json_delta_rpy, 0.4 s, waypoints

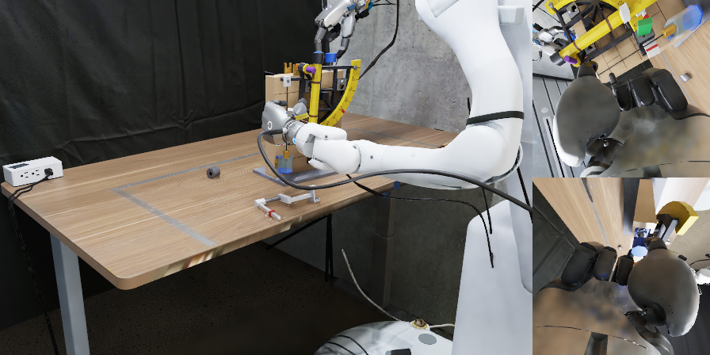R 510 -79 330, 0 -1 -100, -69 -72 1, 28, tips -80 -145 223, -78 -182 224, -38 -138 130, -17 -140 127, 0 -149 119. L 430 159 234, 36 -93 -3, 91 35 -23, 30, tips -56 150 219, -57 192 220, -22 149 125, -2 151 121, 15 158 110. Camera -520 1135 496, 69 -64 -32, -68 -73 0

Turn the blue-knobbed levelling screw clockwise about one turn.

{"right": {"position": {"x": -2.0, "y": -0.6, "z": 0.7}, "rotation": {"roll": 0.2, "pitch": 0.0, "yaw": -18.0}, "grip": 0.20, "index": {"index_x": -0.1, "index_y": -0.3, "index_z": 0.0}}, "left": {"position": {"x": 0.0, "y": 0.0, "z": 0.1}, "grip": 0.31, "index": {"index_x": 0.0, "index_y": 0.1, "index_z": 0.0}, "little": {"little_x": 0.0, "little_y": 0.1, "little_z": -0.1}}}
